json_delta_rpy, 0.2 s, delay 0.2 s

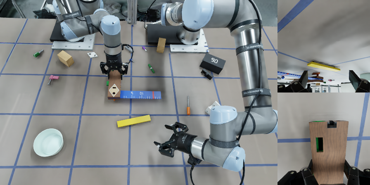R 355 -85 43, 19 0 -98, 1 100 0, 63. L 670 130 65, -44 -62 -64, 81 -58 0, 87. Camera 891 -2 803, -51 5 -86, 1 100 5

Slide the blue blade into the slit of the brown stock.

{"right": {"position": {"x": 0.0, "y": 0.0, "z": -2.0}, "grip": 0.27}}
